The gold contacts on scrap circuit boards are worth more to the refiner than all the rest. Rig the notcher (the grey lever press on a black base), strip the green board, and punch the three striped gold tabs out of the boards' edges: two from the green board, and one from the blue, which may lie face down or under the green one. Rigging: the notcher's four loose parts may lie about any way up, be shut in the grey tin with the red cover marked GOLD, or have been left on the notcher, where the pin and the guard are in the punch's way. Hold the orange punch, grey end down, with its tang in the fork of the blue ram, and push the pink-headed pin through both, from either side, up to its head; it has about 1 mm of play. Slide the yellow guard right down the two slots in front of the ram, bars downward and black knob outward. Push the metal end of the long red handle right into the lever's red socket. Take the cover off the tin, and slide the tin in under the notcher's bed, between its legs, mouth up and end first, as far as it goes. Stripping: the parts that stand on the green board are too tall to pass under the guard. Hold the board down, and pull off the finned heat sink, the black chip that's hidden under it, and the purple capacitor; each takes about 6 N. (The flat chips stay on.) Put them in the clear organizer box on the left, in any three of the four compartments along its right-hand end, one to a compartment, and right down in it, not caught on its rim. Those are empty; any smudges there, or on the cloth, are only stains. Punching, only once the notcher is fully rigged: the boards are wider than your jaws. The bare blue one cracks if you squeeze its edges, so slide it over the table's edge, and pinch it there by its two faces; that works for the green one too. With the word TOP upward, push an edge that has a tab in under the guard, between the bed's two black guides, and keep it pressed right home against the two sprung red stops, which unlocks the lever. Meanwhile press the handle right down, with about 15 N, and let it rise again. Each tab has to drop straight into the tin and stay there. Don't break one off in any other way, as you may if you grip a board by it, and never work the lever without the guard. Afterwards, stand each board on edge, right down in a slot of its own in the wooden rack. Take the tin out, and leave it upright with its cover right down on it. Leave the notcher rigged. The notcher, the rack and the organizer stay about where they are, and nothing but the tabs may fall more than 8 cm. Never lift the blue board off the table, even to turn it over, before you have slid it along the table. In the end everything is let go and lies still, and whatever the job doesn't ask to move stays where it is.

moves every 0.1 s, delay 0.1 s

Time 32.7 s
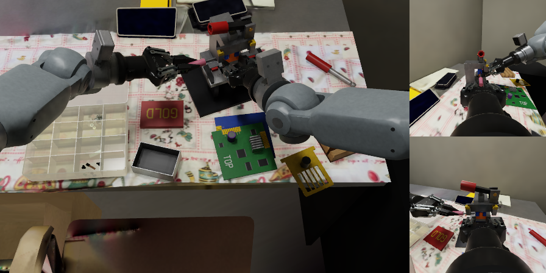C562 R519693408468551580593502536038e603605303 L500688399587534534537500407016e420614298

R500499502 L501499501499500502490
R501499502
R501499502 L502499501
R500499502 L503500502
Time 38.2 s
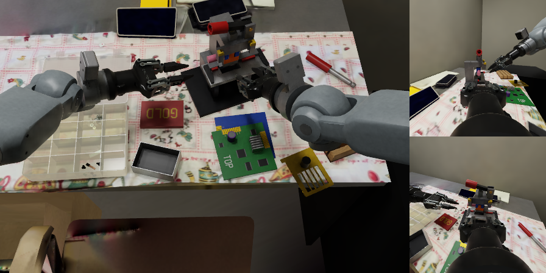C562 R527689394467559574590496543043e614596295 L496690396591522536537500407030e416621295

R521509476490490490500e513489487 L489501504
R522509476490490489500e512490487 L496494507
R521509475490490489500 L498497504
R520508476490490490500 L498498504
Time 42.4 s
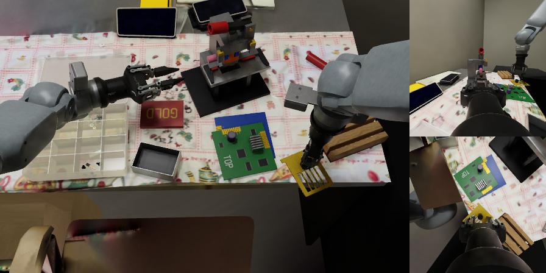C562 R563716350501600500538499592043e584568301 L490693396591517539540499408030e415626294

R501508499
R501507499
R500504500
hold
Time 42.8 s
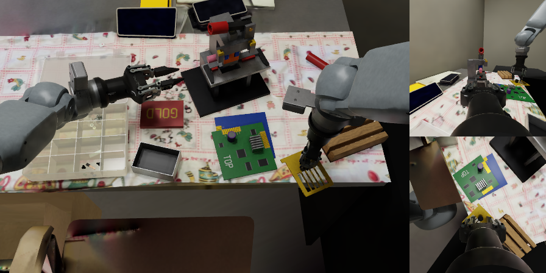C562 R563718350501600500538499593043e582569302 L490693396591517539540499408030e415626294

R500501500500500500460
R500501499500500500460
R500501500500500500471
R500501499500500500482
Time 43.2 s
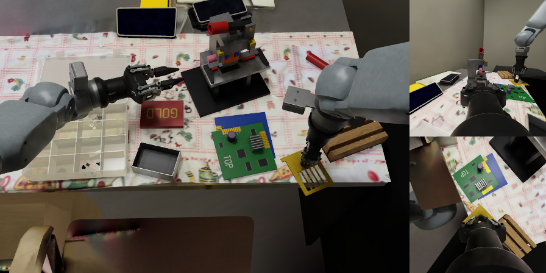C562 R563719350501600500538499592020e582569302 L490693396591517539540499408030e415626294

R500500499500500500482
R500500499500500500482
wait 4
R500488500
R500476500
R495468508506500502490
R491468513511500504490
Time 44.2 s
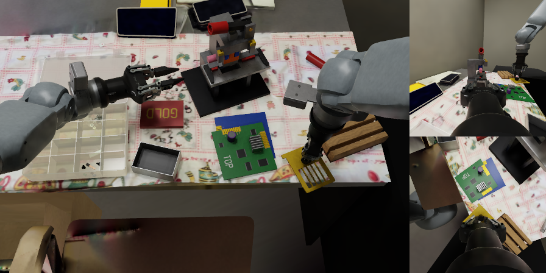C562 R562713351500600502538498592020e583565299 L490693396591517539540499408030e415626294

R485470514513500507490
R482471517515500508490
R481472517516500508490
R480472517516500508490
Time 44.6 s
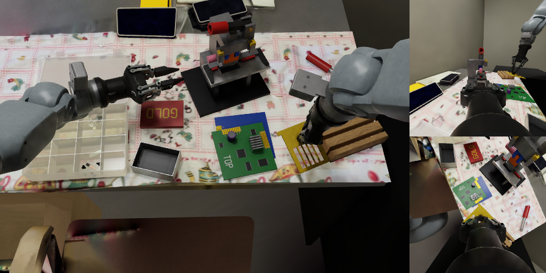C562 R557700359492597524539481590020e590557291 L490693396591517539540499408030e415626294

R481473517516500508490
R481473518516500507490
R481473517516500507490
R480472517517500508490e521504490
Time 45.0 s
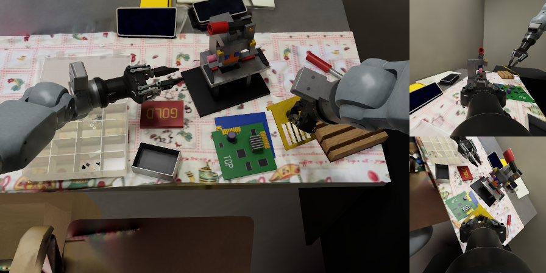C562 R551690366484588544542465584020e596554286 L490693396591517539540499408030e415626294

R482473517516500508490e521507493
R481474517516500508490
R481473519516500508490
R481475516516500508490
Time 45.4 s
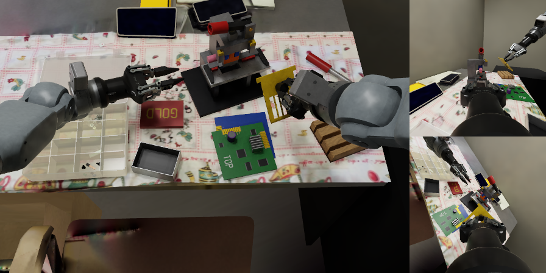C562 R543676377475569568548448571020e604557283 L490693396591517539540499408030e415626294

R482475517516500507490
R481476516515499507490
R482475518516500507490
R483476519516500508490e503520513
